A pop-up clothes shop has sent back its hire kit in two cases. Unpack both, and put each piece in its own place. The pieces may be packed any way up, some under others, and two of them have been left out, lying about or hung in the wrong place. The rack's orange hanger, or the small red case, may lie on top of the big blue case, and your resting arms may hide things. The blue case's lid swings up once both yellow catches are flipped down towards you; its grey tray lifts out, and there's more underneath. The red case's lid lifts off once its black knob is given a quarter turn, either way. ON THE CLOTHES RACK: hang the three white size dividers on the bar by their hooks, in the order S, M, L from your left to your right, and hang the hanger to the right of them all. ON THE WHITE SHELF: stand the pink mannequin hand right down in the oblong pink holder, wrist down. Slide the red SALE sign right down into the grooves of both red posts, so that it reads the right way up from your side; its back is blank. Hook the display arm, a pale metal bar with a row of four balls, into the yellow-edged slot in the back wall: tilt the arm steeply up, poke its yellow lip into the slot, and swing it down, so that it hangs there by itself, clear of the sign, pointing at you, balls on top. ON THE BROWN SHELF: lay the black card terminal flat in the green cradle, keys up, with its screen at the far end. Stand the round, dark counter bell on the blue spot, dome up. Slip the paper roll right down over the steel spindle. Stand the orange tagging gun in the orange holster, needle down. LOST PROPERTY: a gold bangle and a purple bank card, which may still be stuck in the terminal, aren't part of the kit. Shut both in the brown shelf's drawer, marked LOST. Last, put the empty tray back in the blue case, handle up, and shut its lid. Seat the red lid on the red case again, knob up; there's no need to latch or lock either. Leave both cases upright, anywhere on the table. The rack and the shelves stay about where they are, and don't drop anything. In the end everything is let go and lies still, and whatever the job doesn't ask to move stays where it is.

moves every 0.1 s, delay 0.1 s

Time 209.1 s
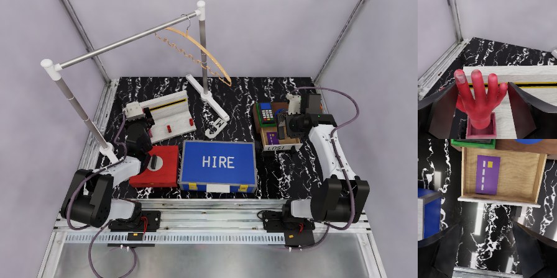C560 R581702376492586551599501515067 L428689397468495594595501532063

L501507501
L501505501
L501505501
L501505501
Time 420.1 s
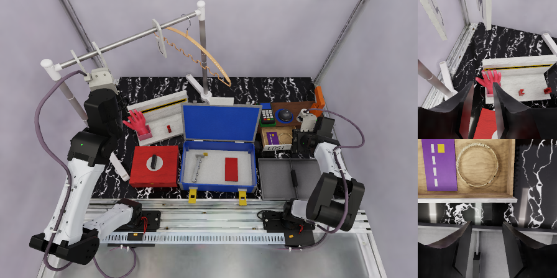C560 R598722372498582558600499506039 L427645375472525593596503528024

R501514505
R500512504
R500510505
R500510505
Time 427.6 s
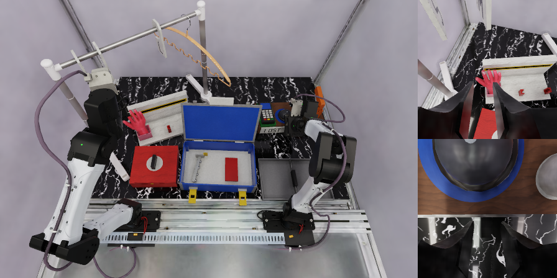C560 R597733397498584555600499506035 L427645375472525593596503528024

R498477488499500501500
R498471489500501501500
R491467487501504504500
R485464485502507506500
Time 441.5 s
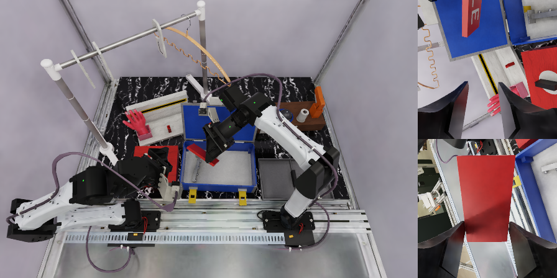C560 R501675336429562467533571562057 L470671334562555556467583455038

R499498500 L515509482502520520500
L509506487501515515500
L508505488501513513500
L506503489501512511500
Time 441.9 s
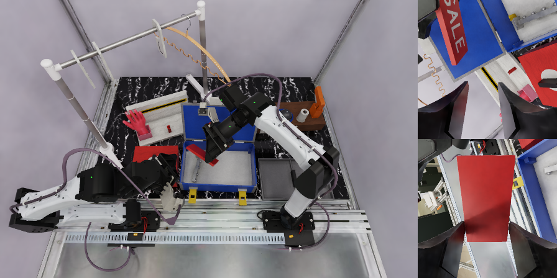C560 R501675335428561467532572562057 L474674330560564547448577462038

L507503488501512511500
L505502491501509509500
L505502492500508508500
L504501492500507507500
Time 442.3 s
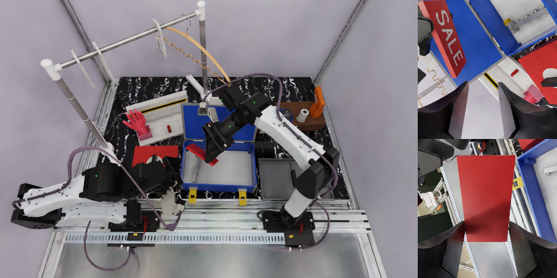C560 R501675336428561467532572562057 L476675328559569542439572467038

L505500492500508506500
L504499493501507505500
L503499494501506504500
L503498494500505503500
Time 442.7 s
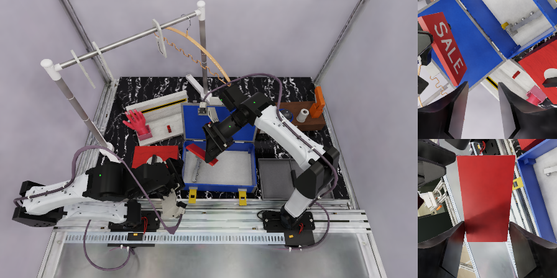C560 R501675336428561467532572562057 L478676327558571540434569471038

L502497495500503503500
L501497497500502502500
L500498497
L498498498
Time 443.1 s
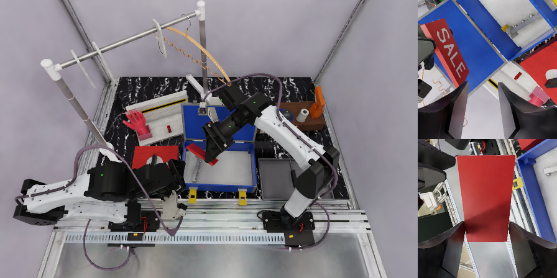C560 R501675336428561467532572562057 L479675326558572538433569472038

L498498498
L498498498
L498498499
L499498499
hold
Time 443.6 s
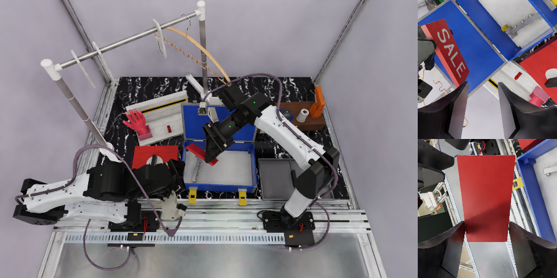C560 R501675336428561467532572562057 L479675325558572538432568473038

hold
hold
hold
hold
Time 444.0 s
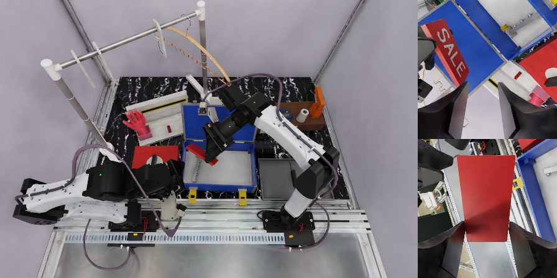C560 R501675336428561467532571562057 L479675325557573538432568473038

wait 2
R501500500497503498490 L500504500500496502500
R500500500494506496490 L500508500500492504500
R500501500489511494490 L507517496501489510500
R500502500484514492490 L512524494502485514500
R501503500481517490490 L518527493504484517500
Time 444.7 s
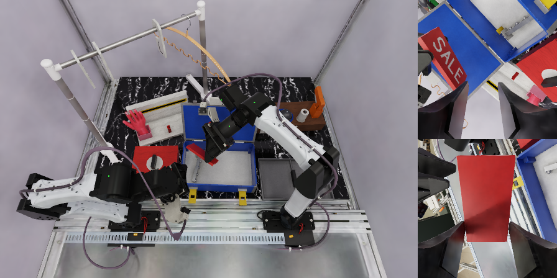C560 R500675336428562468538573557057 L482679322550578538426561471038

R502505500479518489490 L521528494506482518500
R502506500483515490490 L512518500506484512500
R503508499482515490490 L514514501509484512500
R503510498480516489490 L515511502511484512500
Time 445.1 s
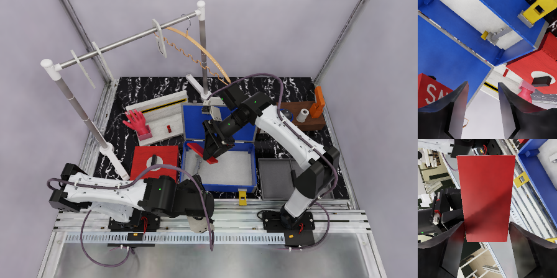C560 R500674336428562469549577541057 L490689319528585546419546464038

R503512499477518488490 L525512502513483516500
R503511499477519487490 L529517503515483519500
R503510499477519487490 L528514505515483517500
R503510499476519487490 L526508506515485514500
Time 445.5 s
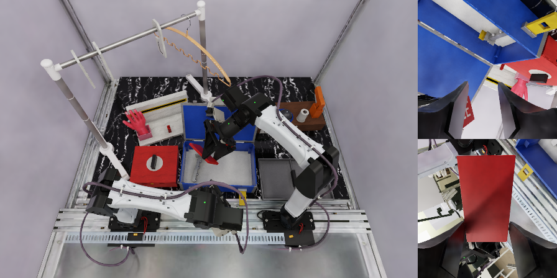C560 R500675337430564469561577519057 L504696317506583556417535457038

R503509499481515490490 L512500507512490509500
R504509499481515489490 L507502512511493507500
R504510498480516488490 L504505517510494506500
R504511498477518487490 L503506520508495504500
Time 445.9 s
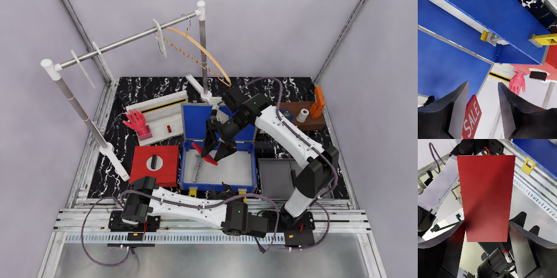C560 R500676337430564469567574503057 L511700317497579561418533453038

R505512497475519486490 L500509521507496504500
R505511497475519486490 L492503519505497503500
R505510497475520486490 L490499515505498503500
R505510496474520486490 L489498510505499504500
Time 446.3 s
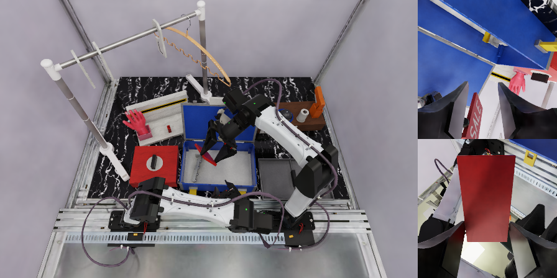C560 R500677338431565468572565477057 L513703320494578562419533451038

R506511496474520485490 L490497509505500504500
R506509496475520486490 L490497509505500504500
R506508496475520486490 L490497509505500504500
R507509495474520486490 L490496509505500504500
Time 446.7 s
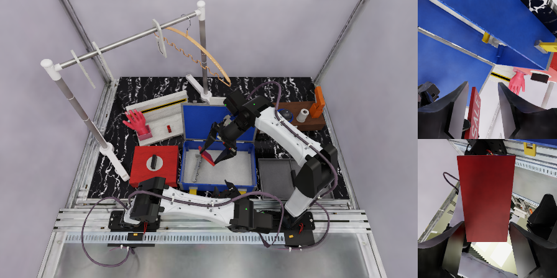C560 R500679338433566467573551454057 L513703320494577563419533452038

R507509495474520486490 L492496508504499503500
R506510495474520486490 L494495506503499502500
R506511495474519486490 L495495504
R505513495474519486490 L496496502
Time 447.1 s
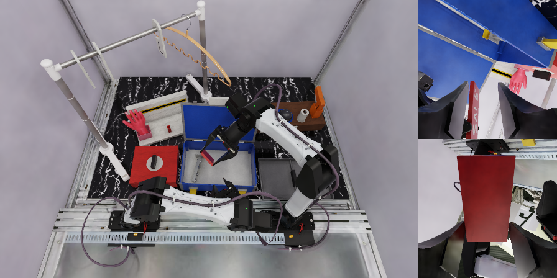C560 R501681339433566466568535435057 L511703322492575566418533452038

R504515495474519486490 L496497500
R504518494473519486490 L497498500
R503518495473518487490 L498498499
R502519495475517488490 L499499499
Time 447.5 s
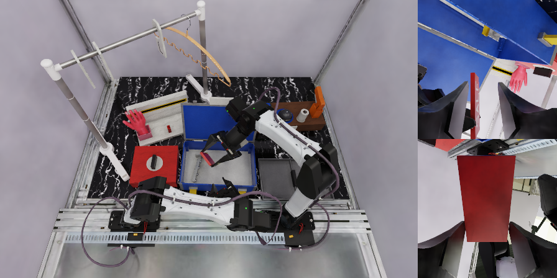C560 R501685338436567463559513420057 L511702322491574566418532453038

R501518495477514490490
R501517494479512491490
R501512494484509494490
R501512493484507495490
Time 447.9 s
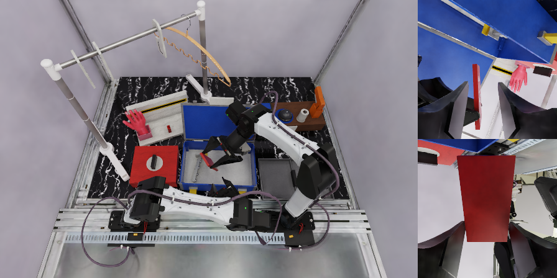C560 R501689339436567462551499414057 L510702322491574566418532453038

R501512492485507495490
R501513491484506495490
R501513490484505495490
R502512490485504496490
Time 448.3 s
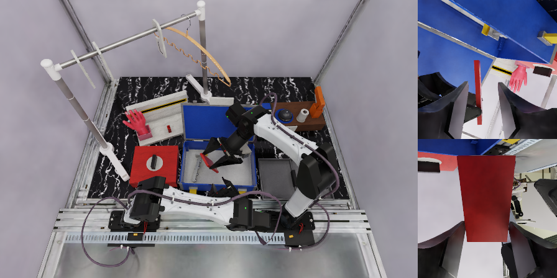C560 R501691339437567461547493412057 L510702322491574566418532452038

R502511490487504497490
R502511491488503497490
R501509491489503497490
R501506492490502498490
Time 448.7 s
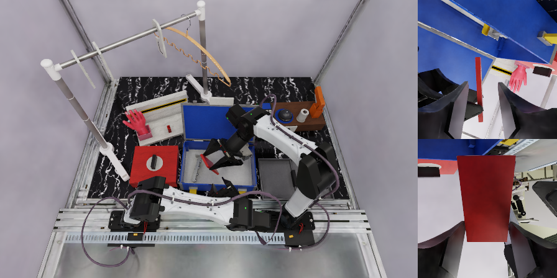C560 R501692338437567460545490411057 L510702322491574566418532452038

R501506492490502498490
R502506492490502498490
R502506493491502498490
R501504494493501498490
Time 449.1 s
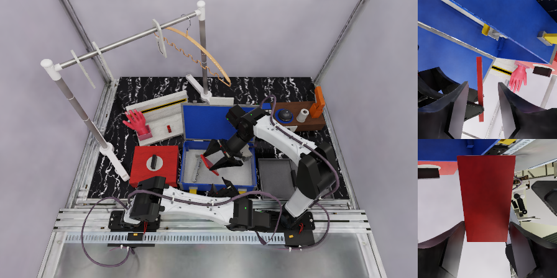C560 R501693337437565458544486411057 L510702322491574566418532452038

R501502496495500499490
R501502497497500499490
R501502498
R500502499
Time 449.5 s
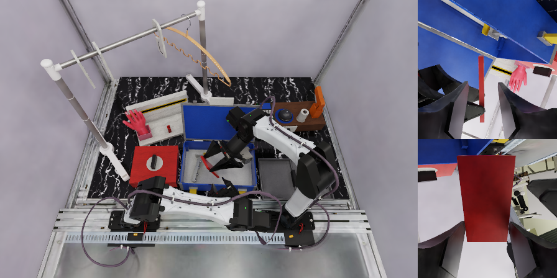C560 R501693337437564456543482412057 L510702322491574566418532452038

hold
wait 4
L502503505500501498500
L504505509500502497500
L503506513500501497500
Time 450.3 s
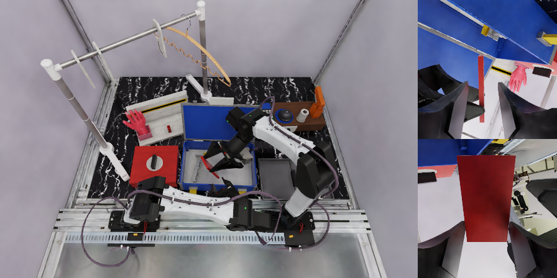C560 R501693336437564456543481412057 L510703323491575566418532452038

L504505515
L503505514
L502505511
L503505510
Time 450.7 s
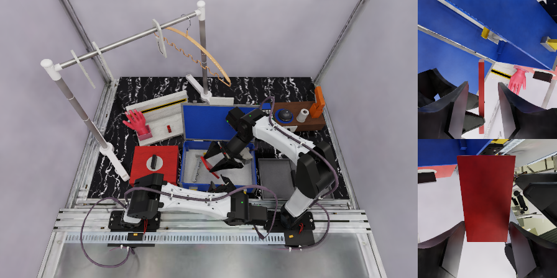C560 R501693336437564456543481412057 L509705326492575565419533451038

L503504510
L504504511
L503504511
L504502508
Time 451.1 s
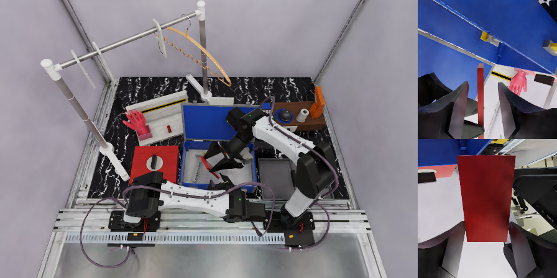C560 R501693336437564456543481412057 L509707329492576565419533451038

L503502508
L503502508
L502501508
L501501509
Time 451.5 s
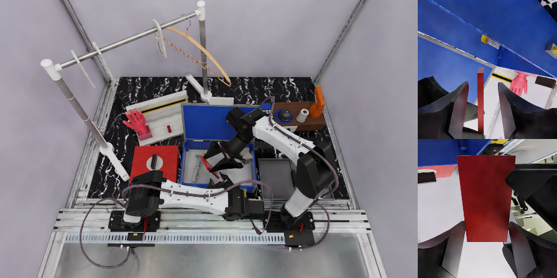C560 R501693336437564456543481412057 L509708330492576565419533451038

L500501508502501501500
L500500507
L502499506
L502499505
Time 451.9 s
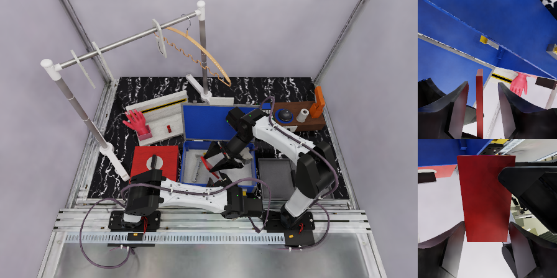C560 R501693336437564456543481412057 L508709331492576565419533451038

L503499504
L502499504
L503498504
L502498504
L502498504
L501499502
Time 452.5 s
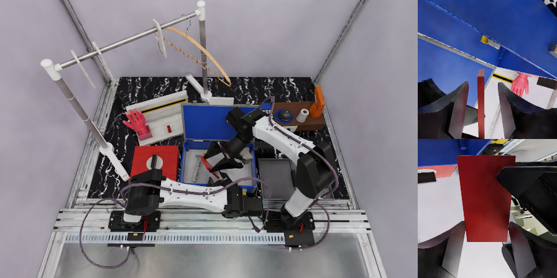C560 R501693336437564456543481412057 L508709332492575565419533452038

hold
hold
hold
hold
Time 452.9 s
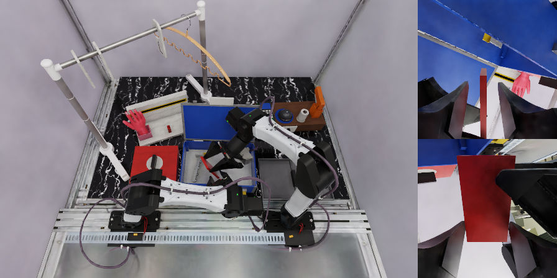C560 R501693336437564456543481412057 L508708332492575566419534453038

L500501500499500500462
L500501500499500500462
L500501499499500500476
L500501499499500500493
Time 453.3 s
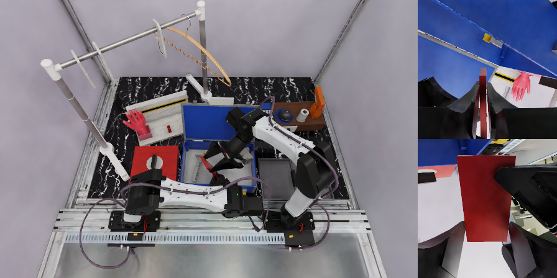C560 R501693336437564456543481412057 L509708332492575566419534453008

L500501499499500500493
L500501499499500500493
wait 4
R500500501500500500520
R501500501500500500520
R501500501500500500518
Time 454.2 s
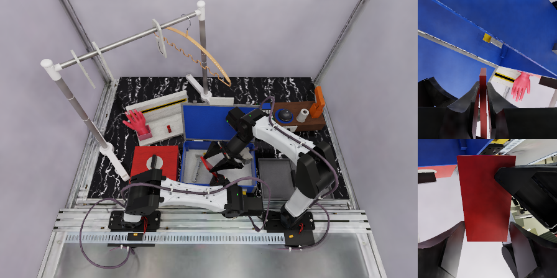C560 R501693336437564456543482412075 L509709332492575566419534452009

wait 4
R501500499
R502500497499499499500
R506498498
R510495499498498499500
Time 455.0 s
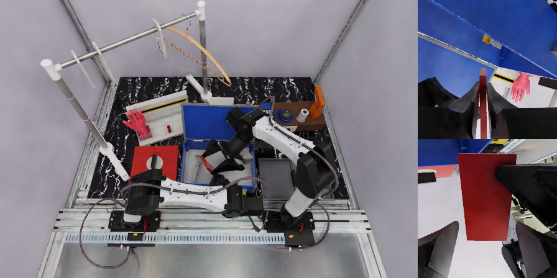C560 R502693336437564455543481412076 L509709332492575565419533452009

R513493502
R514490505
R515489506
R515489505
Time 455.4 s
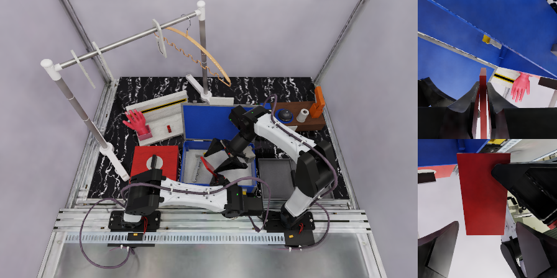C560 R505691338438564455544480412076 L509709332492575565419533452009

R516490505500498499500
R516491505
R518492507504497498500
R520493508507496498500 L501500500
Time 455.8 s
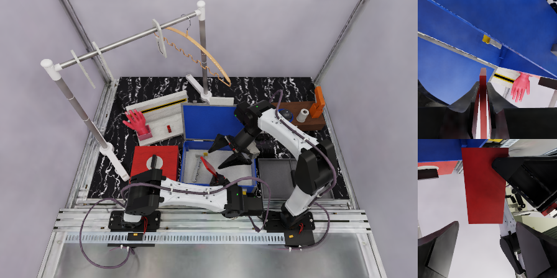C560 R509689340438564455544481412076 L509709332492575565419533452009

R522495509514494497500 L498498504500498497493
R523498509518493496500 L495497507499496494493
R526498508522491494500 L488492515497492489493
R528495507525491494500 L481488521496489486493
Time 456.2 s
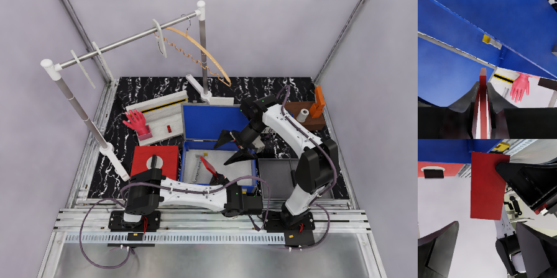C560 R514689344442571461548491413076 L507709334492576565420535450009

R531490507528490493500 L477483525495486483493
R533487507529490493500 L476482525495486481493
R534486508529490492500 L477485524494486482493
R535488509528490491500 L477487523494486482493
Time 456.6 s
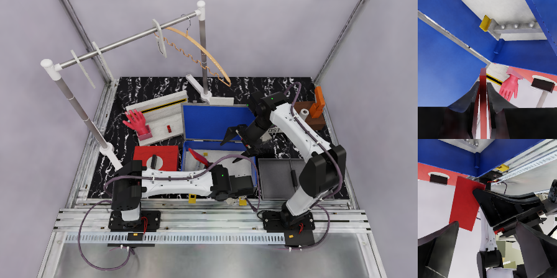C560 R522687347449582475555509417076 L499703343495579561434543438009

R537489509527490489500 L478488523494486482493
R537488509527490488500 L478489523494486482493
R539487509527490487500 L478488523494486482493
R540486509527490486500 L479488523494487481493
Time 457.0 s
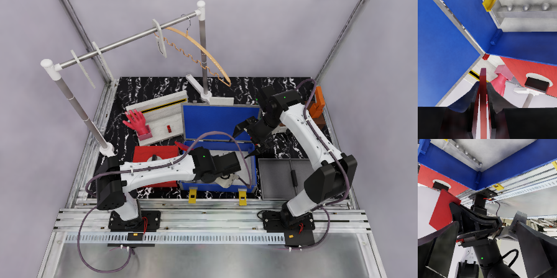C560 R530685350457590489562521424076 L491698350497582557450549429009

R542484509526490485500 L480488523494487481493
R543483510526491484500 L481488523494488481493
R545482509525491483500 L483487523494488481493
R546481508525492482500 L485486524494489480493
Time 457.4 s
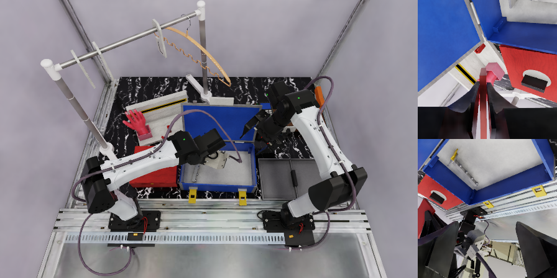C560 R542681353469595509571529436076 L480694359501585553473551418009

R548479507524492480500 L487483525495489479493
R549477506524492479500 L489478526496489478493
R549475505523493478500 L490475528497489477493
R550474504522495477500 L490474528497489477493
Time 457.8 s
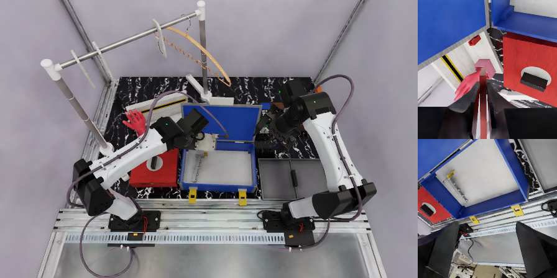C560 R554676354483595526580528447076 L472691367506587548495549413009

R549473502521496477500 L489476527497489478493
R549472500520497478500 L488476526497490478493
R545473499517498479500 L489478526496490478493
R541474499515499481500 L490480528496490478493
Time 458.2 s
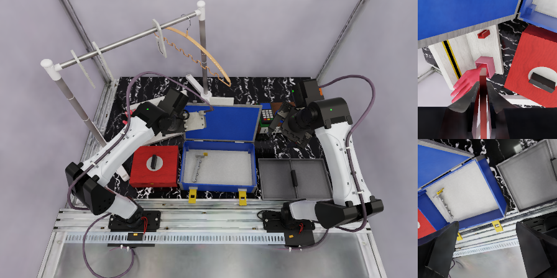C560 R566670354499591541586522454076 L463684375514586548517546413009

R531479500512500485500 L495484533496491478493
R524483500510500489500 L499488536496492477493
R516487501508501492500 L505492539498494477493
R511489502507501495500 L509494542499496476493
